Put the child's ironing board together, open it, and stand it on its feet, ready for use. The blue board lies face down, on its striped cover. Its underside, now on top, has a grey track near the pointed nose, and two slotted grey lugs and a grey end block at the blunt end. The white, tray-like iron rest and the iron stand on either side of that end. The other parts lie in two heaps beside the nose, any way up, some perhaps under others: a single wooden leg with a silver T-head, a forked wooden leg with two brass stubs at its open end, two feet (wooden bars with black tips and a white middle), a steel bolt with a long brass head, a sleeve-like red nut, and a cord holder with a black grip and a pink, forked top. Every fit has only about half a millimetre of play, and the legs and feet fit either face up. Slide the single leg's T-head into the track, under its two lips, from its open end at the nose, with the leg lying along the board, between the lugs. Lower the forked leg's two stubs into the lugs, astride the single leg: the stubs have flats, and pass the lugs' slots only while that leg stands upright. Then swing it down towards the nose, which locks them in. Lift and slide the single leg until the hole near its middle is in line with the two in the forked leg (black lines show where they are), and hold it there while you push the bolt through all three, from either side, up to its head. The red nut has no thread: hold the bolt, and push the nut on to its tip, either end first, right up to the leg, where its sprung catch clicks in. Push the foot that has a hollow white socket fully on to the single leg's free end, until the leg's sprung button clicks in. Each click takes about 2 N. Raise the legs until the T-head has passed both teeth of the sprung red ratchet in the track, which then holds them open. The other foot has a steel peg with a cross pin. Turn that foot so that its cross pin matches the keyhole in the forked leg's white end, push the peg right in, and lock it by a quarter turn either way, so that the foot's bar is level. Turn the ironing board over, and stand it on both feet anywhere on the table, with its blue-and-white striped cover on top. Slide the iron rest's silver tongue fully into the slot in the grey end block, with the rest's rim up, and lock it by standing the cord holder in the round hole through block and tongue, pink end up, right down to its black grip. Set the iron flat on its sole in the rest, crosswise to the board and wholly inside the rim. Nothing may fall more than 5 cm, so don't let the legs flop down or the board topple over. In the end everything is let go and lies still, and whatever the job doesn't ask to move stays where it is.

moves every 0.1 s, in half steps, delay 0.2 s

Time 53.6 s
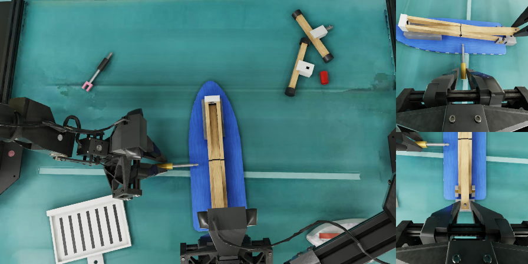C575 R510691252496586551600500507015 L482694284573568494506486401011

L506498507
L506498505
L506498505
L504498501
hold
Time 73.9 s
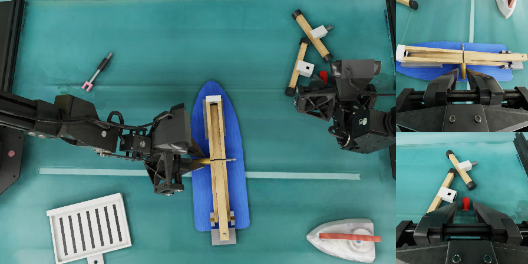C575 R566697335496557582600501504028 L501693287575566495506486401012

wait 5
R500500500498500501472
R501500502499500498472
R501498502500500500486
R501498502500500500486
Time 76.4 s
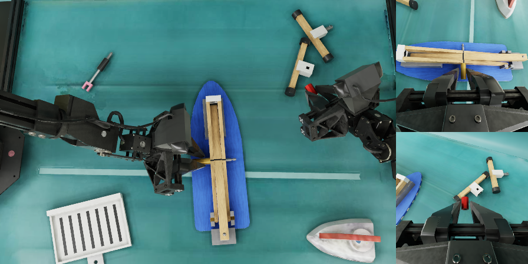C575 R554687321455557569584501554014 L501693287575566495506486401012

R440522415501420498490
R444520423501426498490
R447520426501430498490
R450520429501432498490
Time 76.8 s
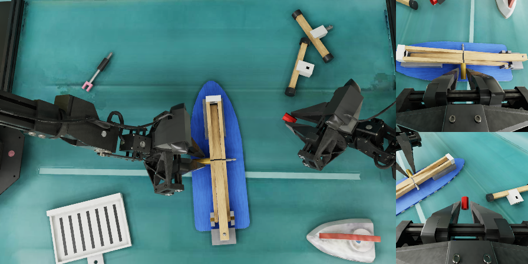C575 R542689306427556540549501587014 L501693287575566495506486401012

R448518430499432498490
R447512440500442500490
R450508450500452500490
R451504466501470502490
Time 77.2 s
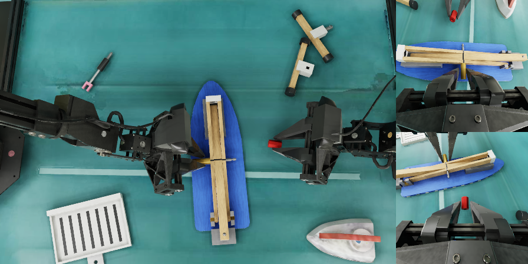C575 R535693294419557508510500599014 L501693287575566495506486401012

R453502480501482502490
R454498491501494502490
R456496498
R465496500
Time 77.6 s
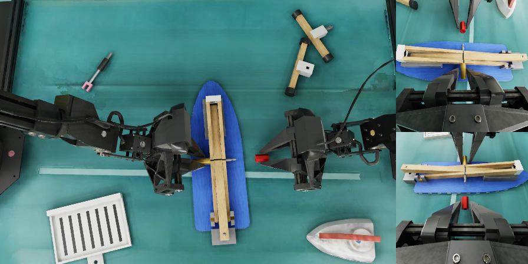C575 R528694288419558493492500600014 L501693287575566495506486401012

R470494498
R476494497
R480494495
R484496496
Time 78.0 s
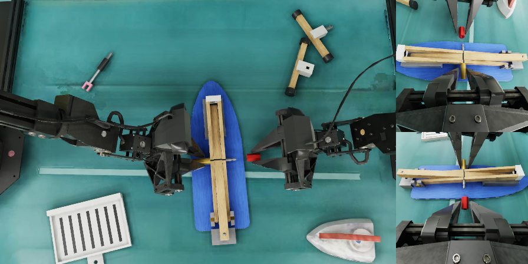C575 R525694289419558494492499600014 L501693287575566495506486401012

R486496496
R486494496
R486492496
R489496497
R493498498
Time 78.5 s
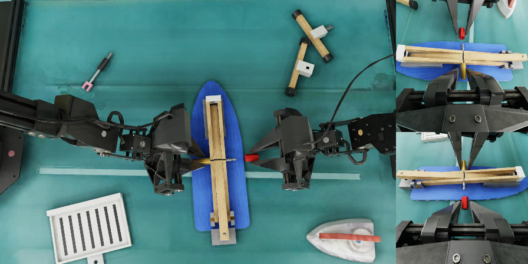C575 R524694289419558494492499600014 L501693287575566495506486401012

R496498499
hold
hold
hold
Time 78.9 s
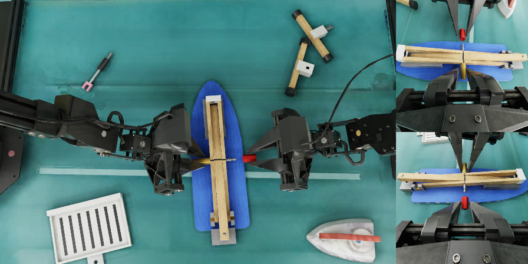C575 R522694288418557494492500600014 L501693287575566495506486401012

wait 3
R496500499
R496502499499498498490
R496500499
R494502500501498496490
R494502502
R494500502
R494500502
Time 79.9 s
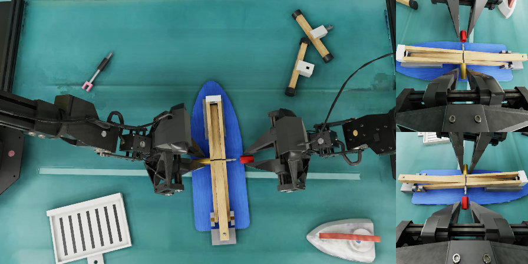C575 R521694288419558493491500600014 L501693287575566495506486401012

R494500502
R494502502
R494502502
R496502501
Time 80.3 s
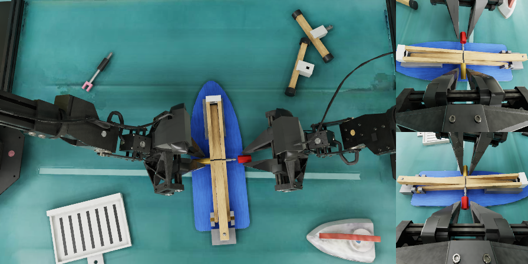C575 R520693288419559493491500600014 L501693287575566495506486401012

R496500501
R496500501
R496500501
hold
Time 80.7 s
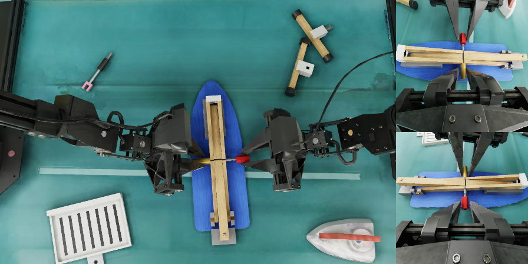C575 R519694288419559493491500600014 L501693287575566495506486401012

R496500501
hold
hold
hold
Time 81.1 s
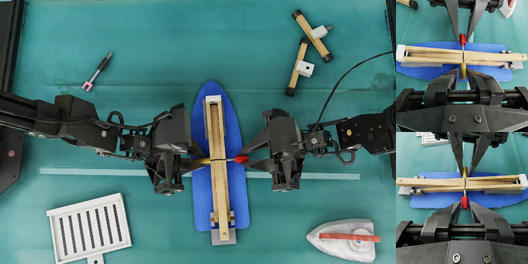C575 R519694288419559493491500600014 L501693287575566495506486401012

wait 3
R498500501
R498498499
R496498499
R495500497
R491498498
R492500500
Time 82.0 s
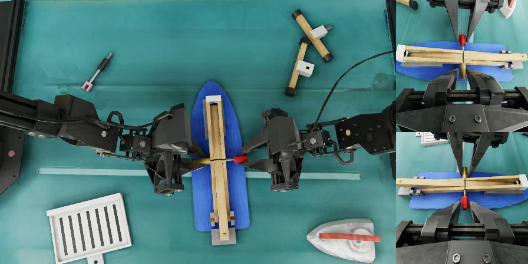C575 R518694288420559493491500600014 L501693287575566495506486401012

R491498498
R491500498
R491500498
R489500499
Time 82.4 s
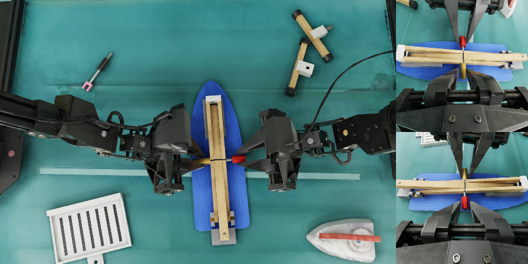C575 R517694288420559493491500600014 L501693287575566495506486401012

R487498500
R487498500
R487498498
R487498498
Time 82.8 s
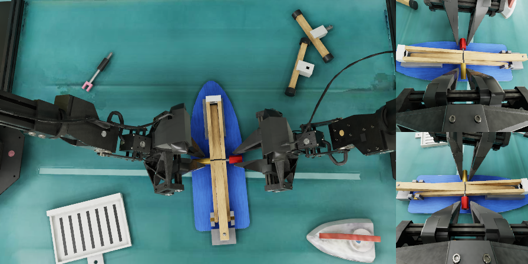C575 R516694288420559493491500600014 L501693287575566495506486401012

R489498499
R491498498
R496498499
R495496497
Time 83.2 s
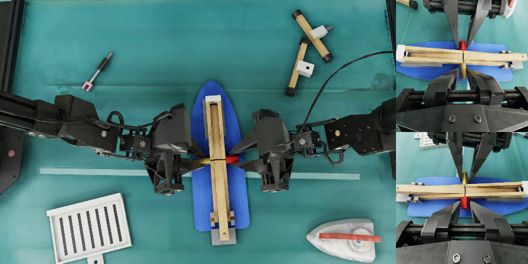C575 R514694288420559493491500600014 L501694287575566495506486401012

hold
R496498499
hold
R496498499
R496498499
R496498499
R496498499
R496498499
R496498499
R496498499
R496498499
R496498499
hold
R496498499
hold
R496498499
R496498499501500502518
R496498499501500502518
R498498499501500502515
hold
R504502501
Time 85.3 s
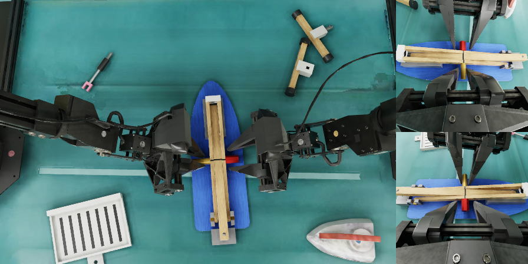C575 R513693287419559493491500600030 L501694287575566495506486401012

R504502501
R504502501
R504500501
R506500500
R515486502
R523472502
R536456510501502496500
R547450520502504493500
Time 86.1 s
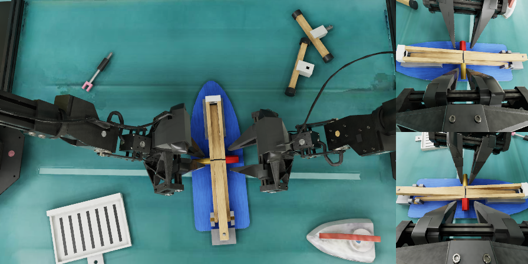C575 R514692287419558493491500600031 L501694287575566495506486401012

R560460549510512483511
R566476577515518473511
R577492598515524460506
R584502609515526452500
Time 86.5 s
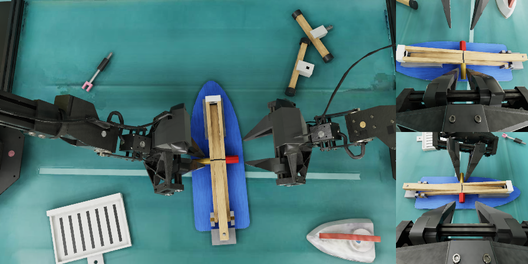C575 R522685291423564497494497600039 L501694287575566495506486401012

R586506617509530445500
R582502616500532444500
R579498612488536445500
R577496613482536445500
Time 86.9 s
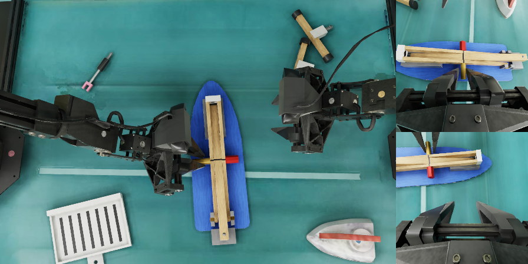C575 R537686310446583514505487599042 L501694287575566495506486401012

R575496605474534447500
R570496598469534451500
R555496574472526462500
R540496553476518476500
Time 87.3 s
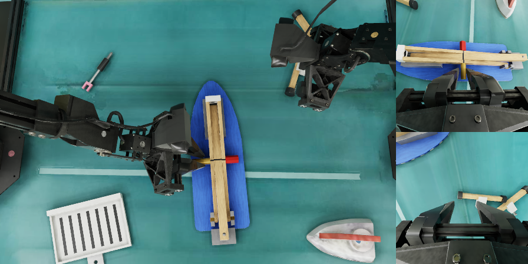C575 R550686329480597511521493597042 L501694287575566495506486401012

R518494526486508487500
R504496515494506495500
R498496507
R497496505
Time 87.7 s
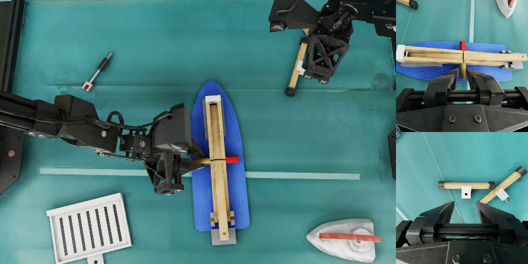C575 R557686337495600501530501595042 L501694287575566495506486401012

R497494505
R497494505
R497496505
R499498504
R501500502
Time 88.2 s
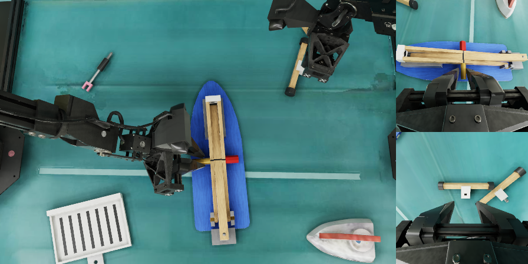C575 R557686338495600501530501595042 L501694287575566495506486401012

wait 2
R500508500
R501514502
R501530502
R502544501
R506552498
